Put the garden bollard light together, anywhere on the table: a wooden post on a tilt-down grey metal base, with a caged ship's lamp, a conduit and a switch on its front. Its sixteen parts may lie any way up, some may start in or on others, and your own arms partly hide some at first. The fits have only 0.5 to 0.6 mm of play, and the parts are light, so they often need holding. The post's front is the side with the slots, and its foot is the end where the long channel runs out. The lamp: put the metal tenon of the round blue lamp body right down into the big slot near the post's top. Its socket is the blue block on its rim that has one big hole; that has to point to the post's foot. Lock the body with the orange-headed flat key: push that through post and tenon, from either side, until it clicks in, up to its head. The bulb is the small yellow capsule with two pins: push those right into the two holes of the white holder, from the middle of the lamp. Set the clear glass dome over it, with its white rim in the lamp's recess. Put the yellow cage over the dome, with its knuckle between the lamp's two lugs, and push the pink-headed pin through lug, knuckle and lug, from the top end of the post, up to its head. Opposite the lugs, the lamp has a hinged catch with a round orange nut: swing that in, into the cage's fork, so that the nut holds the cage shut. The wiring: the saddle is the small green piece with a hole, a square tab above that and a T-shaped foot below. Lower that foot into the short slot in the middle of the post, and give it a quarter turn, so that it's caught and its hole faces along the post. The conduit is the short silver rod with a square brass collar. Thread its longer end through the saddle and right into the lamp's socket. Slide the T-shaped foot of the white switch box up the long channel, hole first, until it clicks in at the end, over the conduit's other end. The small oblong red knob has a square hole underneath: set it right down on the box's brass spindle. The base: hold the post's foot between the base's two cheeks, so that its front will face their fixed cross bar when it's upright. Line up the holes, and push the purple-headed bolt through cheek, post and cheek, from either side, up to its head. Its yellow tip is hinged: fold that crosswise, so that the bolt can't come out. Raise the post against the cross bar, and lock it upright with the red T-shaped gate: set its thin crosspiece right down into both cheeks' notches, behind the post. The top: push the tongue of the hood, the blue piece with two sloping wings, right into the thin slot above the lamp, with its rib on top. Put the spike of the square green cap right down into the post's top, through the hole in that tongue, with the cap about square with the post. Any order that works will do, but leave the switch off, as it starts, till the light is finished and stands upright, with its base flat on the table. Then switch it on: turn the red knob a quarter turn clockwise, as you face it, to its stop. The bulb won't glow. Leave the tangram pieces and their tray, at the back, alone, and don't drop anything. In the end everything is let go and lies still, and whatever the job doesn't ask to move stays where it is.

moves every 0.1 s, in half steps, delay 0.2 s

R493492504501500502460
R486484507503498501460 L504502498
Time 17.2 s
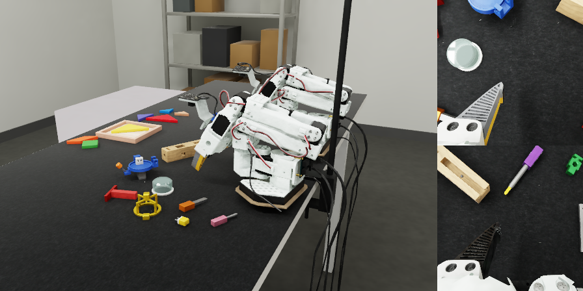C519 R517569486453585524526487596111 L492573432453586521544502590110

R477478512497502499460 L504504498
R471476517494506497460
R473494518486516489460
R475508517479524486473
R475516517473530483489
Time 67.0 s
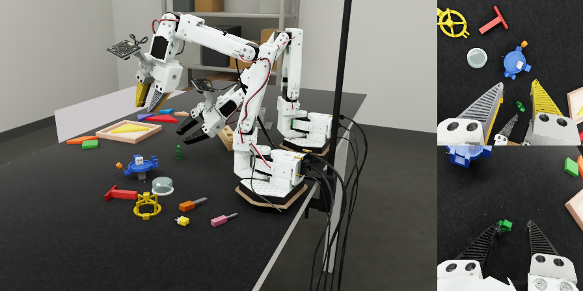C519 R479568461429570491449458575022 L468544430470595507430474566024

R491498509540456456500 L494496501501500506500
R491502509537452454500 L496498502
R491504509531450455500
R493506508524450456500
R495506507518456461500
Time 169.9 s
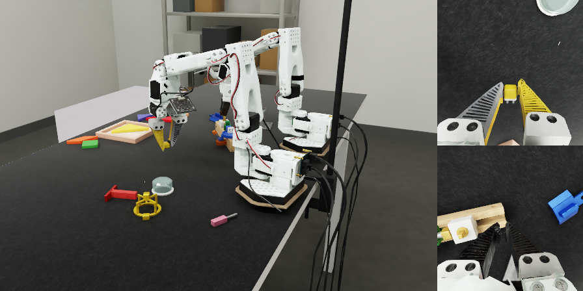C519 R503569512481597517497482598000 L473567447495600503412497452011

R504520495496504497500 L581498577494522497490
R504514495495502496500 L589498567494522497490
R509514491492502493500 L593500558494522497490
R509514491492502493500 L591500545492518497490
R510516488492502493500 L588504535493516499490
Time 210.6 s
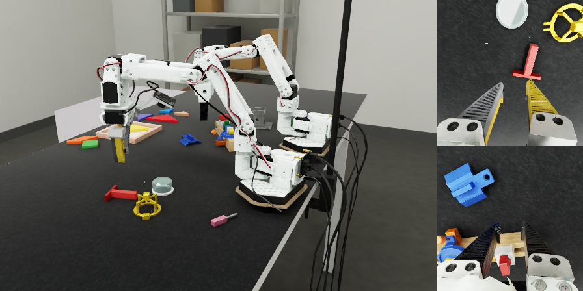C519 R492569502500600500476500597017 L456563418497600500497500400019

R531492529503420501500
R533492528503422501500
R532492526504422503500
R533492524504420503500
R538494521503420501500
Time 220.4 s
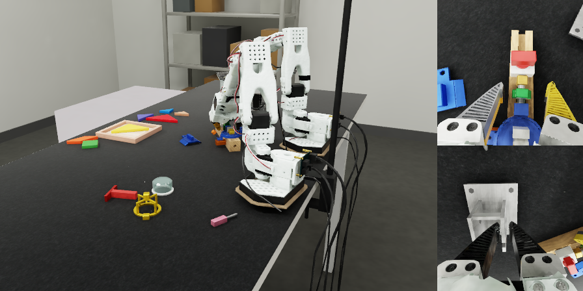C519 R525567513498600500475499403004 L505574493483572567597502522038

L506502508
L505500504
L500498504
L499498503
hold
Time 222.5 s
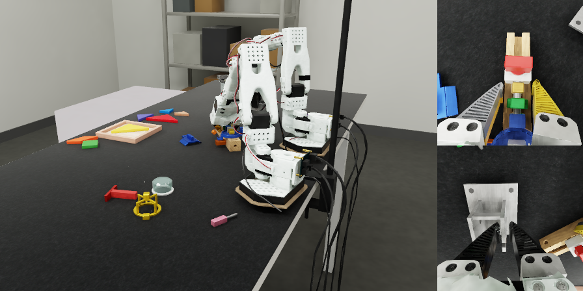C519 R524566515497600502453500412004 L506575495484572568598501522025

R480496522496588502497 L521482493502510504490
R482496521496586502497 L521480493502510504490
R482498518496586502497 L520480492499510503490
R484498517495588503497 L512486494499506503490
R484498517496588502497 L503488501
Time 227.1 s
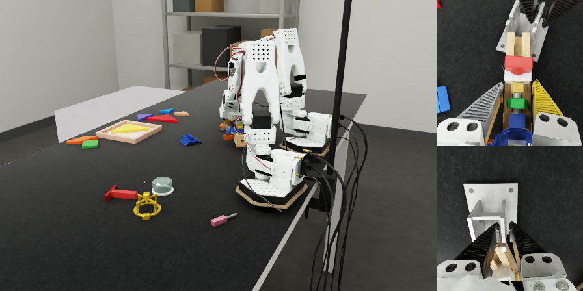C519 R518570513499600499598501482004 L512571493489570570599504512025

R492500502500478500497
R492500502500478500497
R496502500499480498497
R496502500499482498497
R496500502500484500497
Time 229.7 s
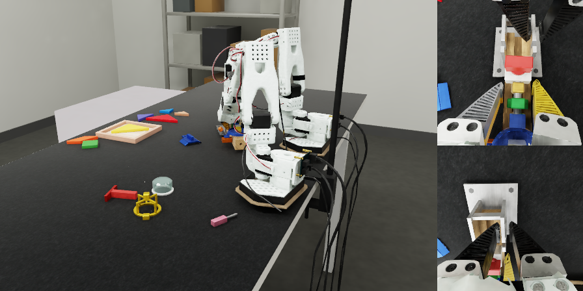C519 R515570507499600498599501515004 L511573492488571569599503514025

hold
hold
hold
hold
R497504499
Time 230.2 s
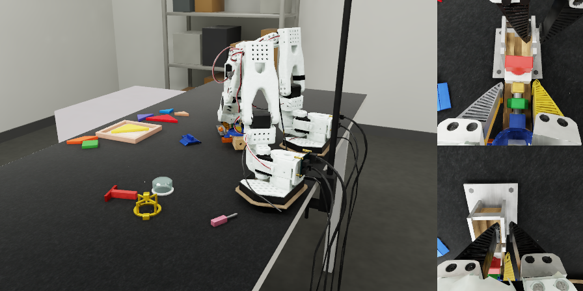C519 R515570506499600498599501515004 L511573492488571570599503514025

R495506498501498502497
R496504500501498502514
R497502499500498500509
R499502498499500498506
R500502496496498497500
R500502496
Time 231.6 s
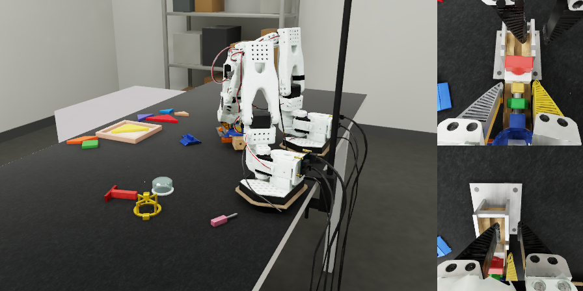C519 R514570506498600499599502516013 L510573492488571570599503514025

R531498556503436501500
R542508559502432499514
R545510556501430497514
R549508556502430499509
R552510552503432496500
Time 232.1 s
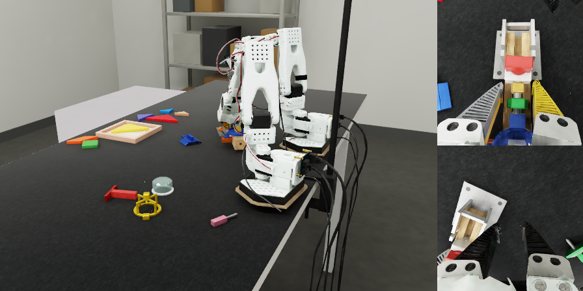C519 R520566517498600501578501563021 L510573492488571570599503514025

R557510549503432496500
R560510546503430496500
R564510541503432496500
R566512536502430495500
R571512528502432495500
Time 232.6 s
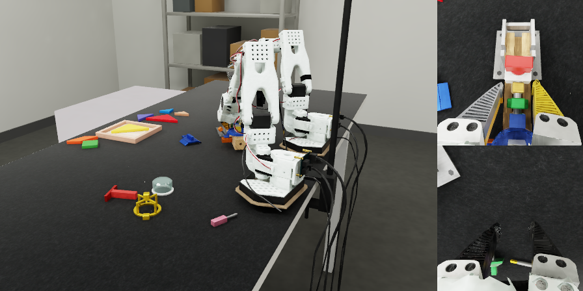C519 R532568530498600505518496598026 L510573492488571570599503514025

R574512525502432495500
R577512518501430493500
R580514515501430493500
R578512507501436493500
R575512502501442493500
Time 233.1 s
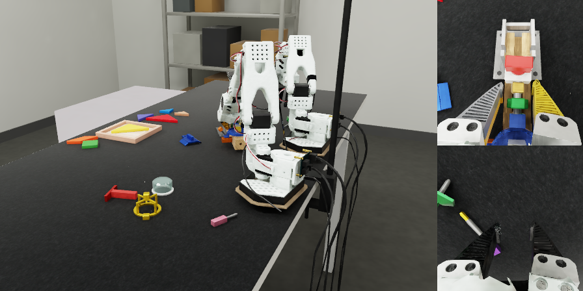C519 R550571538500600508442493581026 L510573492488571570599503514025

R559510496499458494500
R545510495498472496500
R524506494497486499500
R512504496
R507502496
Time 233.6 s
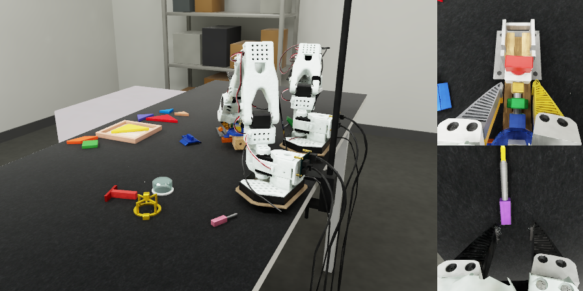C519 R562573539501600509417496555026 L510573492488571570599503514025

R507502496
R506504495
R506504495
R505502497
R503502496
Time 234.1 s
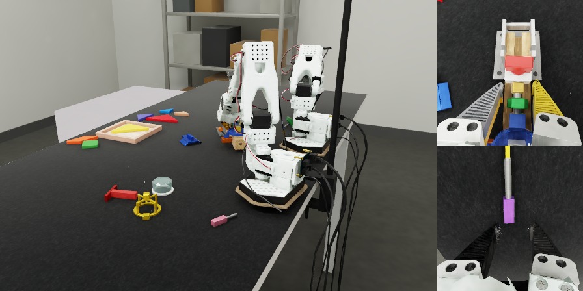C519 R563573539501600509417496555026 L510573492488571570599503514025

hold
hold
hold
hold
R501496502502502499500
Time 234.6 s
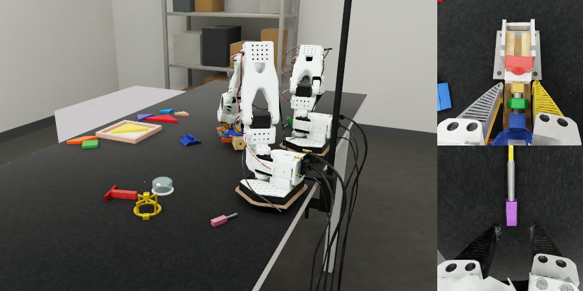C519 R563573538501600507417497556026 L510573492488571570599503514025

R500492504504506500500
R502492504504506500500
R502496504
hold
hold
R499498503
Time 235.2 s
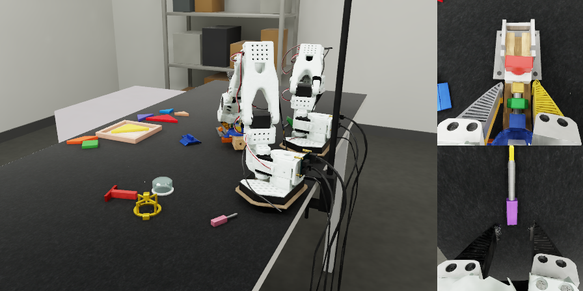C519 R563572538501600508417496556026 L510573492488571570599503514025

hold
hold
R490508494500498500500
R481518485
R484526486
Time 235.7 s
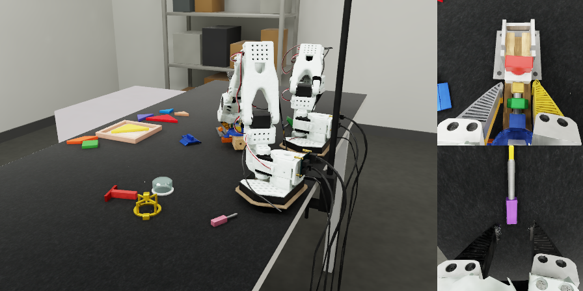C519 R563573538501600509417496556026 L510573492488571570599503514025

R490528494496498502500
R490522503498496501500
R490518507502496499500
R487512505500498500500
R485508501496498502500
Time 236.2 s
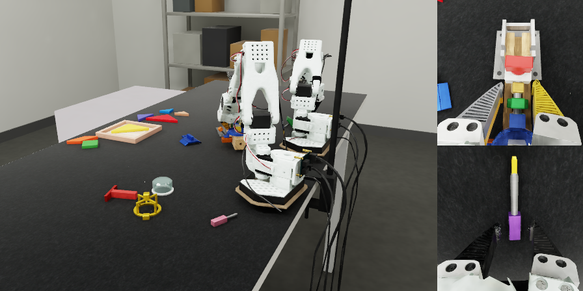C519 R562578537502600510418496556026 L510573492488571570599503514025

R487506500
R490502503
R491502500
R493502499
R493502499
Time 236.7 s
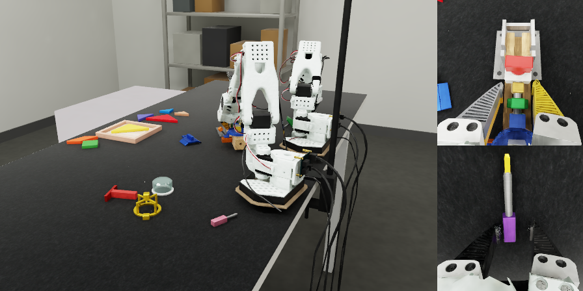C519 R562579537501600510418496556026 L510573492488571570599503514025

R493502499
R496502500
hold
hold
hold
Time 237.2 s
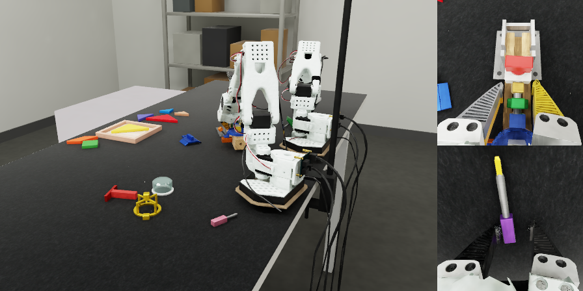C519 R561579537501600510417496556026 L510573492488571570599503514025

R498500501502500499500
R498500501504500500500
R500498500504500498475
R498500501502500499474
R500500500502500499486
R501500502502500499488
R500500500502500499488
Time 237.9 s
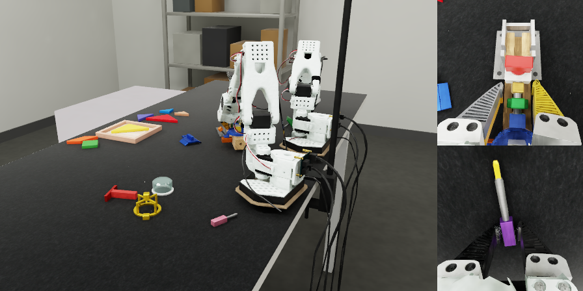C519 R560579537501600509417496556013 L510573492488571570599503514025

R498500501502500499488
R500500500
hold
hold
hold
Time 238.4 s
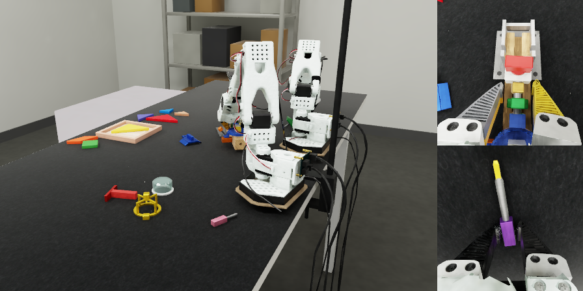C519 R560579537501599510417495556013 L510573492488571570599503514025

R489478501498506501490
R480456501497510504490
R452440498496530505490
R427434498492550506490
R416460469481554503490
R418488441474558498490
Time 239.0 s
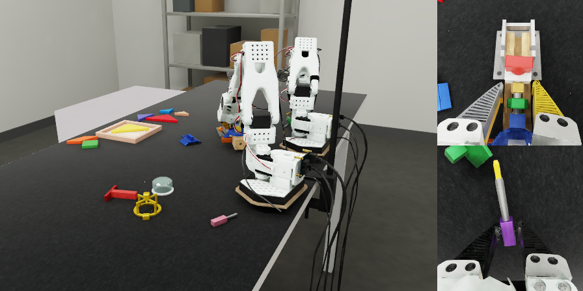C519 R551570535499600502434498575013 L510573492488571570599503514025

R431510419469556492490
R441516416472552485490
R457520421476548481490
R467520423481542476490
R475524452489522483490
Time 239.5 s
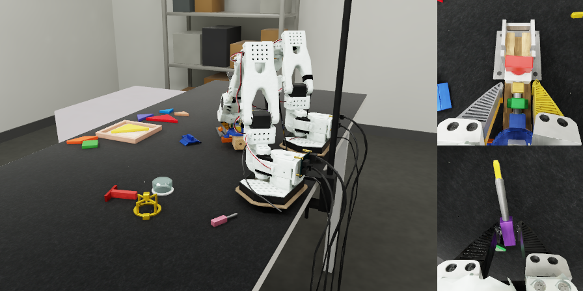C519 R534572516505597476484524596013 L510573492488571570599503514025

R479528482495502491490
R490518494
R497506495
hold
hold
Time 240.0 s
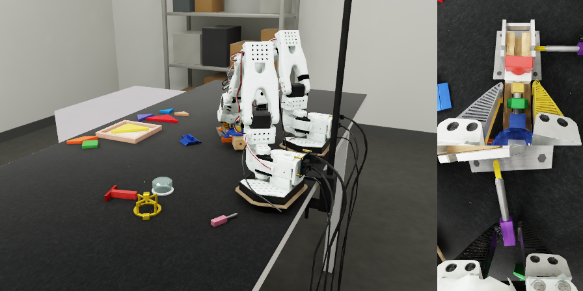C519 R530577510511595471496529596013 L510573492488571570599503514025

hold
hold
L499500503
hold
hold
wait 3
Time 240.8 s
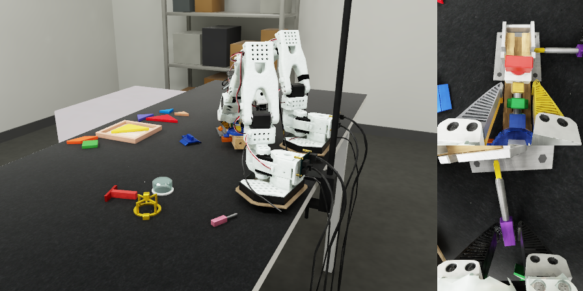C519 R530577510511595471496529596013 L510573493488570570599503514025

hold
L500504500
L499506498
hold
hold
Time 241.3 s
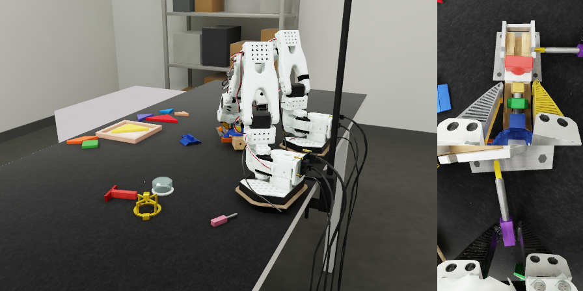C519 R530577510511595471496529596013 L510573493488571570599503514025

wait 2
R499496503508502503490
R496494505516504505490
R497492504511504503490
R497496499
R497498499
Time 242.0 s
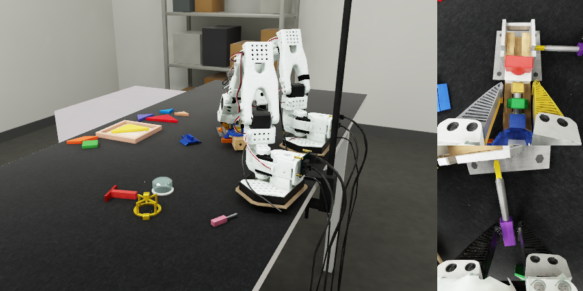C519 R529577510509597477497524597013 L510573493488571570599503514025

R496498500499498498490
R496498500
R496498500
R495498503
R494498501
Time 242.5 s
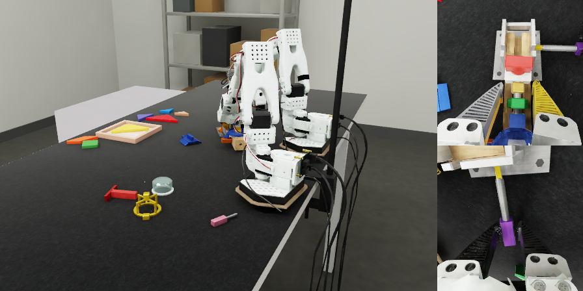C519 R528576510509597477497524597013 L510573493488571570599503514025

R491498500500496500490
R488498502
R489498501
R489498501500498500490
R487498500499498498490
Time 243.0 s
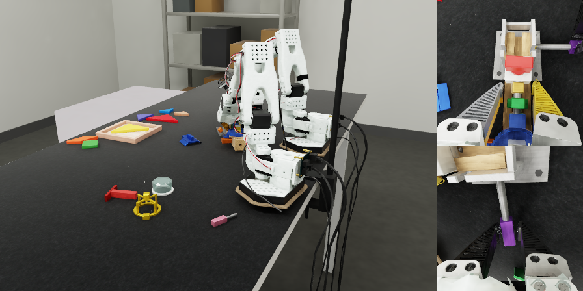C519 R526576510510597478495523597013 L510573493488571570599503514025

R489498501
R491498500
R488498499502498499490
R488498499
R488498499
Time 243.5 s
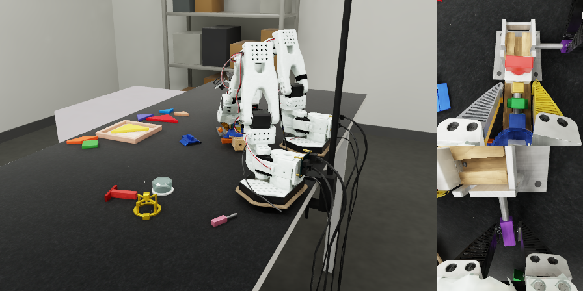C519 R524576510511597478494523597013 L510573493488571570599503514025

R487498500
R491498500
R496498500
hold
hold
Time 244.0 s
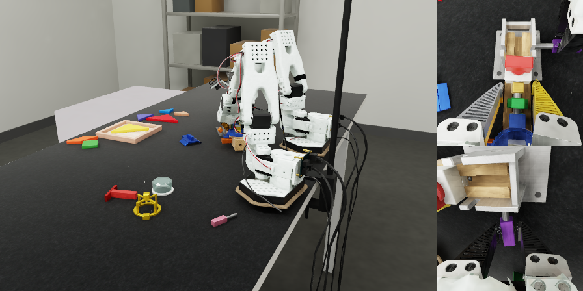C519 R521576510512597479493522597013 L510573493488571570599503514025

hold
R495498503504494503508
R488498506508488507500
R488500499506498503500
R491498496506512499500
R493498499503502501500
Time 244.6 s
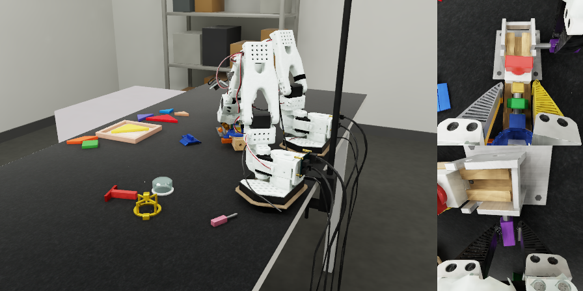C519 R520576510512597480492521597013 L510573493488571570599503514025

R490500503498484501500
R488500502501496502500 L504498500500502500490
R487496505508510503500 L510496502
R490496503504500503500 L507498501
R491500500498486501500 L505498502
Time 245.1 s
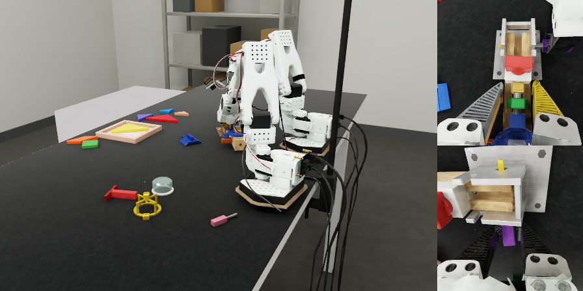C519 R518576509512598482493519598013 L510573493488571570599503514025

R488498499500496500500 L504498500
R487492500507508501500 L504498500
R486496503505500502500 L505498502
R486500503501484502500 L504498500
R485502501504492503500 L505498502
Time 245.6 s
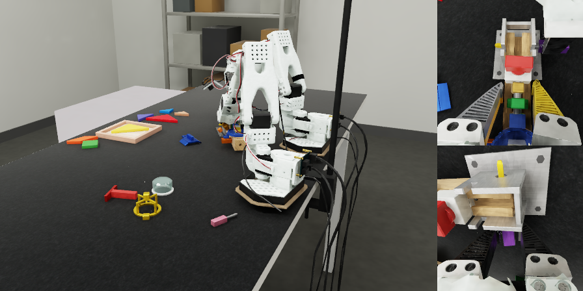C519 R517576509513597482495519598013 L510573493488571570599503514025

R489502501504510500500 L503498501
R493498499503504501500 L502500499
R490494503502490504500 L503498501
R490496503502490504500
R490498503504496503500
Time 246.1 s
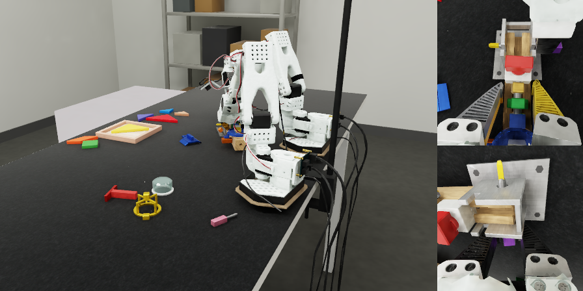C519 R515576509513598482495519598013 L511573493488571570599503514025

R494498501502494504500
R494498501502494504500
R492498502
R492498502
R494498501
R494498501
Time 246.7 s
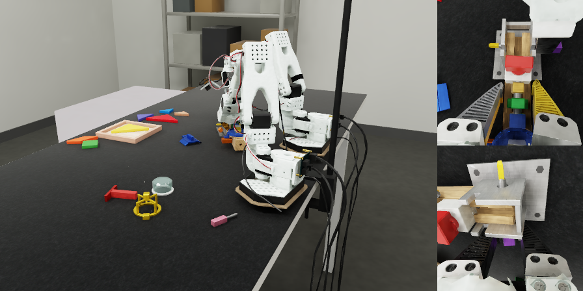C519 R515576509513597482494519598013 L511573493488571570599503514025

R496498500
R495498503
R496498502
hold
hold
hold
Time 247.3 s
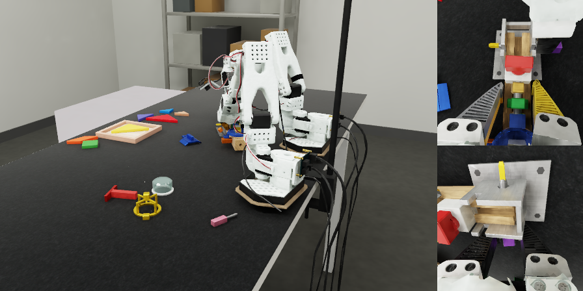C519 R515576509513598482493519598013 L510573493488571570599503514025

hold
R498500501 L498498501
R500500500 L497502499504498500490
R501500502 L495506496507498501490
R506500499499502498514 L493510495
R512502496496504497509 L492514493503496501490
R515504494493504495505 L489514492
R512504496495506496500 L489512492500496500514
R507504496499508498500 L489512492500496500512
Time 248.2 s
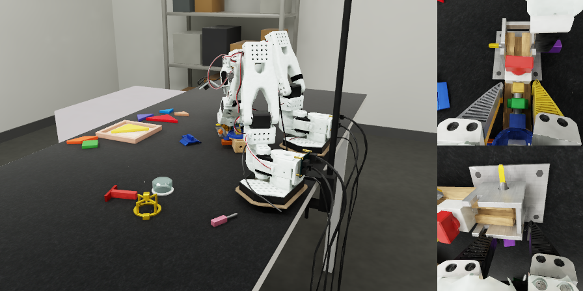C519 R514575509513598483491518598023 L510574492487568572599503515025

R508504494498506496500 L487512493496496502510
R508504494 L486514491495498503500
R508504494496504497500 L488516490495498503500
R509504495495504496500 L487516489496496500500
R509506495495504496500 L488514490496496500500
